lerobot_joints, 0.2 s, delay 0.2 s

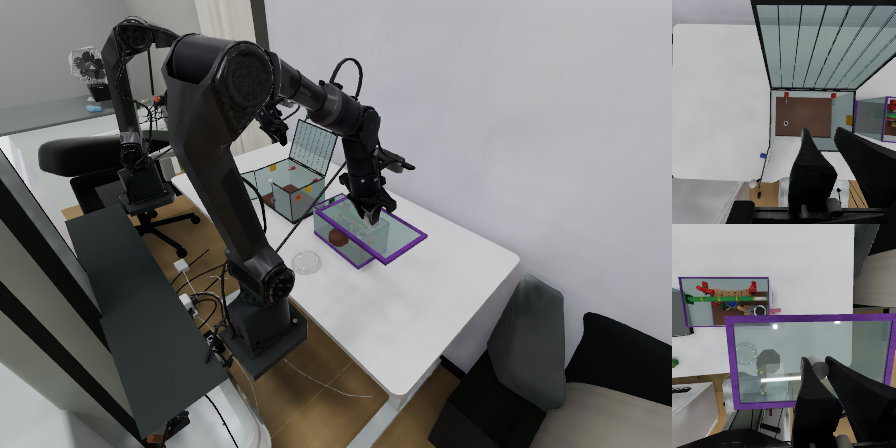R joints 4 81 -47 -3 45 12, 281 -283 254, 24 -2 -97, -7 -100 0, 22. L joints -18 101 -66 15 40 -31, 389 198 247, 38 1 -93, 4 -100 0, 35. Camera -149 -625 653, 55 57 -61, 72 -69 0
{"right_j1.pos": 4.2, "right_j2.pos": 81.4, "right_j3.pos": -46.6, "right_j4.pos": -2.9, "right_j5.pos": 45.3, "right_j6.pos": 11.8, "right_grip.pos": 22, "left_j1.pos": -18.2, "left_j2.pos": 101.0, "left_j3.pos": -66.5, "left_j4.pos": 14.5, "left_j5.pos": 39.9, "left_j6.pos": -31.4, "left_grip.pos": 35}

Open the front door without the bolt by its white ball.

{"right_j1.pos": 4.2, "right_j2.pos": 81.4, "right_j3.pos": -46.6, "right_j4.pos": -2.9, "right_j5.pos": 45.3, "right_j6.pos": 11.8, "right_grip.pos": 0, "left_j1.pos": -23.9, "left_j2.pos": 109.4, "left_j3.pos": -64.8, "left_j4.pos": 2.7, "left_j5.pos": 48.5, "left_j6.pos": -36.4, "left_grip.pos": 36}
